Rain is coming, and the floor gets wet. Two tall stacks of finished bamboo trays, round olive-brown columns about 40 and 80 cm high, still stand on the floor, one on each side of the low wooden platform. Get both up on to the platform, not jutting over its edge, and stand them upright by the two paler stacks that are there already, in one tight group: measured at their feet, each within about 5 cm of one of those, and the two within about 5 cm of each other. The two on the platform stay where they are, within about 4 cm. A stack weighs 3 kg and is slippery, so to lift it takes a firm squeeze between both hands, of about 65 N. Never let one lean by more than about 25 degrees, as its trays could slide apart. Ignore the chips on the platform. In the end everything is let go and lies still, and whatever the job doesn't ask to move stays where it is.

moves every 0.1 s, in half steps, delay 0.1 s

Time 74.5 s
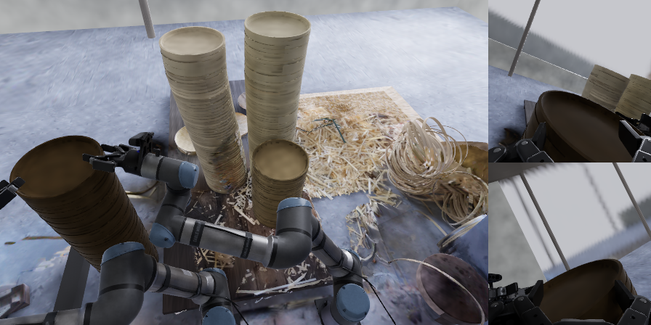C548 R385646400403486519511544589087 L346647374527503596587456477088

R512496511 L491500494
R510498512498504502500 L493502496498498500500
R505500513496506501500 L496504499
R503502515494510501500 L500504502496496499500
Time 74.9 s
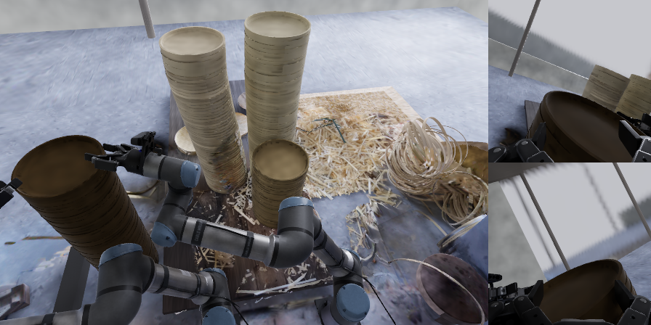C548 R386646400403486519511545589087 L344647373527503596587456477088

R501502513494510501500 L501506504
R500502510492510500500 L501506506496496499500
R500504510492510500500 L503504507496496501500
R500502510494508501500 L503502505
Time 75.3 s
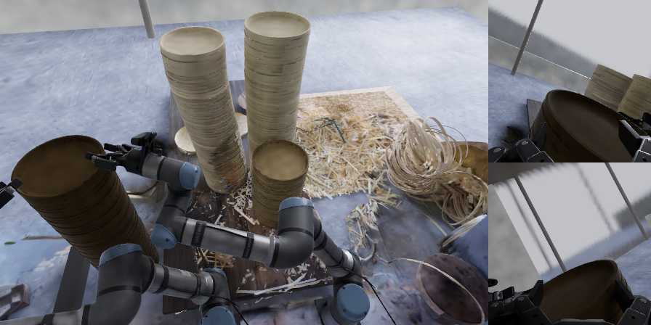C548 R386646401404487523514547587087 L344648373525505597587456479088

R500502510494510501500 L505502505496498501500
R500502510494510501500 L505500505
R500504510494510501500 L505502505494498501500
R498504510494510501500 L503504507
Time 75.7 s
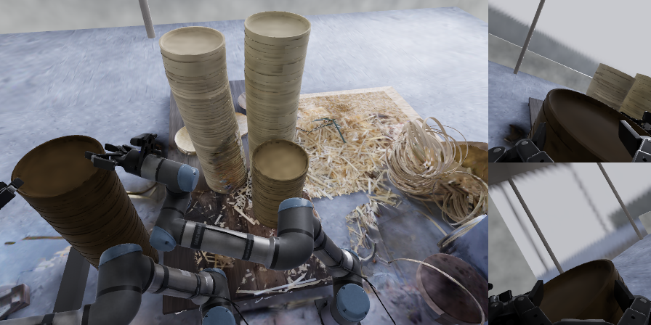C548 R386646402404487527517549585087 L344648374524506597588456481088

R498504510494510501500 L503506507494498499500
R498504510494510499500 L503506507
R498504512494510499500 L503506507496498499500
R498504510494508499500 L501504504
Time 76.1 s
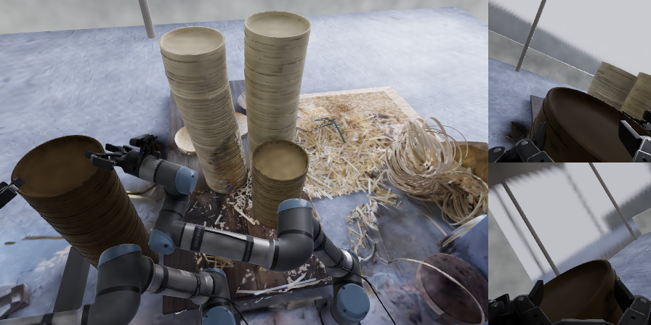C548 R386647403406488531520551583087 L345649374523508597588455483088

R498504508496506499500 L501502504
R499504506
R499504506
R499502504
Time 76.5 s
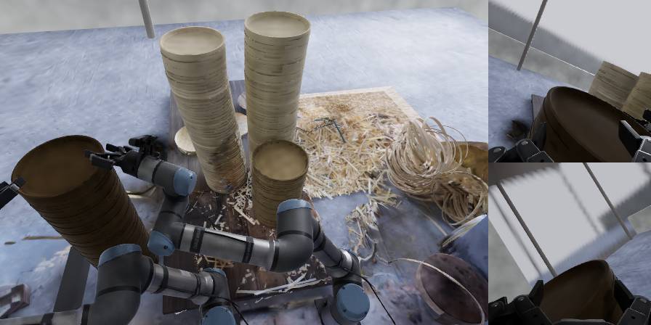C548 R386647404406489533523553582087 L345649375523509597588455484088

R499502504
hold
hold
hold
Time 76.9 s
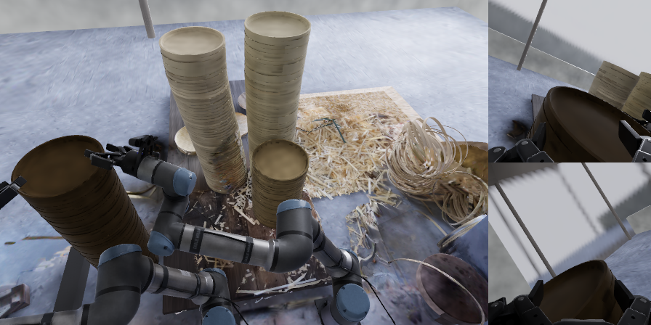C548 R386647404407489534523553582087 L345649375523509597588455484088

hold
R498502500 L504502503
L505504505500498502500
R498502500 L507504507
L511502508
R498502500 L514500509
L513498509
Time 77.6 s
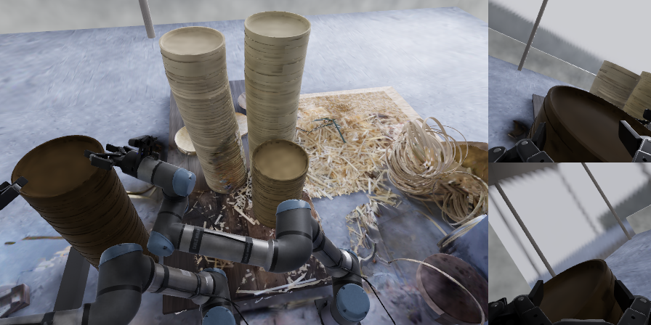C548 R386648404407489534523553582087 L345650376522509597588455484088

R498500500 L513498507
R498500498 L513498507
R498500498 L513498507
R496500497 L511498506
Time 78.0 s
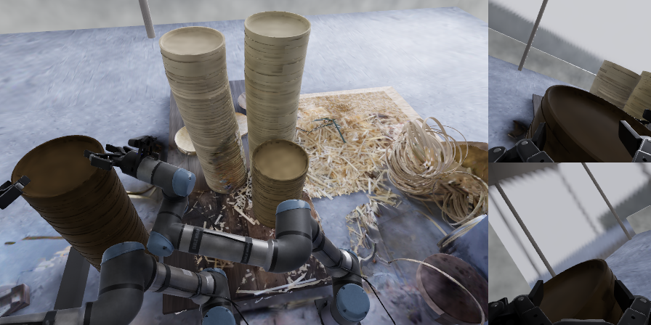C548 R385648404406489534523553582087 L346650376522509597588455484088

R496500497 L511498506
R496500497 L509496506
R495500497 L509496504
R495500497 L509496504
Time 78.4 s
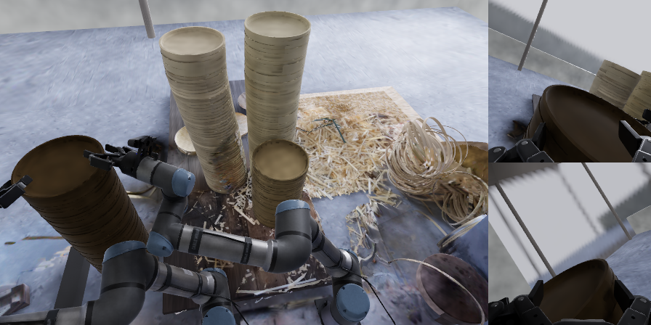C548 R385648404406489534523553582087 L347650377522509597588455484088

R495502495 L509496504
R495502495 L509498504
R495502495 L509498504
R495504495 L509498504
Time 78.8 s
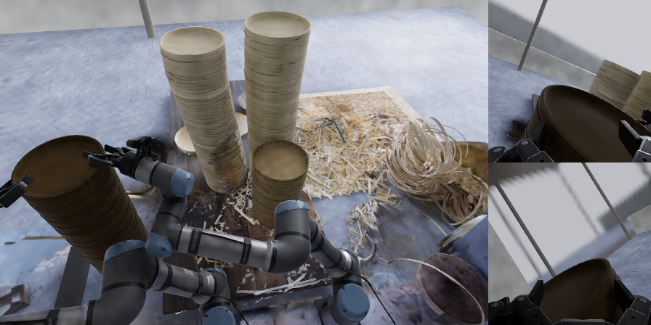C548 R384648403406489534523553582087 L348650377522509597588455484088

R497502495 L509496504500502502500
R497504495 L507496504
R497504495 L509496504
R497504495 L509496504
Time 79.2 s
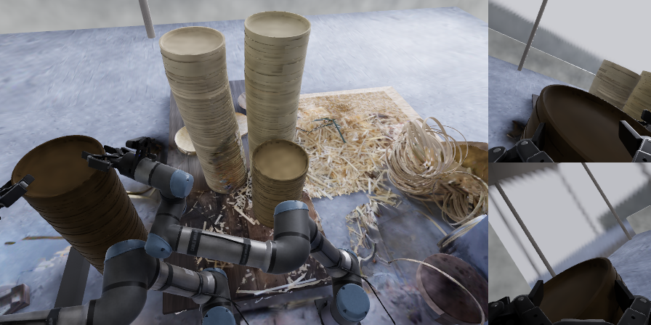C548 R384648403407489534523553582087 L348650378522510597588455484088

R495504493 L507496504
R495504493 L507496504
R495504493 L507496504
R495504493 L508498502
R495504493 L508498502
R495504493 L508498502
R495504493 L508498502
R495504493 L508498502
R497504493 L508496502
R497504493 L508496502
R497504493 L507496504
R497504493 L507496504
R497504493 L507496504
R495504493 L508496502
R494504491 L508496502
R494504491 L508496502
R492504488 L509496504
R494502489 L509496504
R496500489 L509494504
R497498487500496500500 L509494504
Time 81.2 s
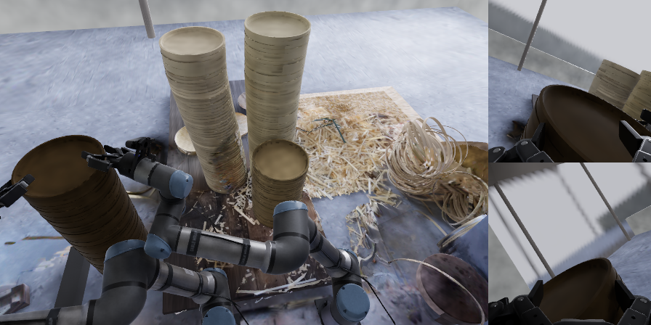C548 R384648403407489535524553581088 L348650378522510597588456484088

R499496487 L512494502
R500494488 L512492502
R500492488 L512492502
R502492488 L514492503
R502490488 L513492505
R502490488 L513490505
R502488488 L513490505
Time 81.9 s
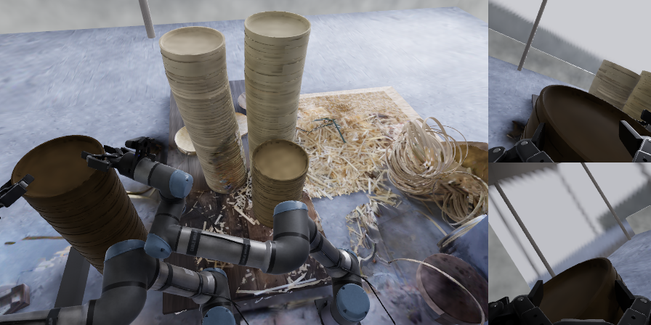C548 R384648403407489534524553581088 L348650378522509597588455484088

R502486488 L513488505
R502486490 L513486505
R502484488 L513486505
R502484488 L513486505
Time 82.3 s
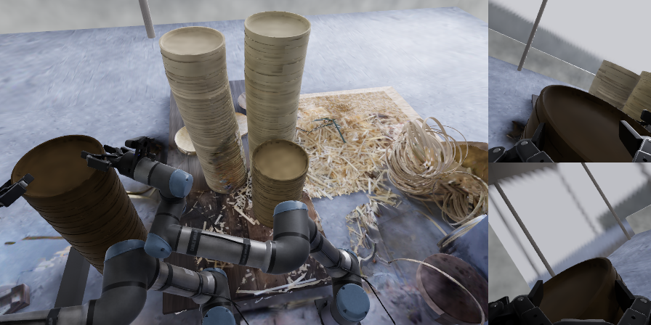C548 R384647403407489534524553581088 L348649378522509597588455484088

R500484488 L511486504
R500484488 L511486504
R500482488 L511484504
R500482490 L511484504
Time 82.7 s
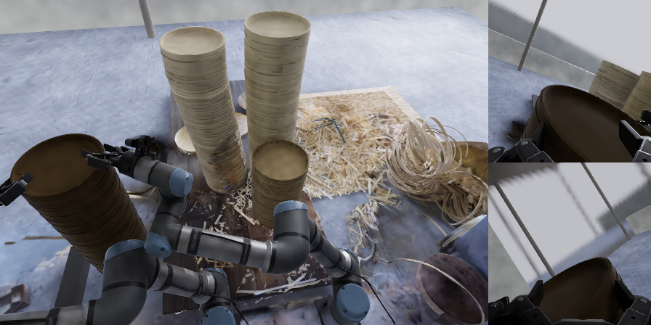C548 R384646403407489534524553581088 L348648378522509597588456484088

R498484489 L511484504
R498486489 L509484504
R498486489 L511486504
R498488489 L511486504
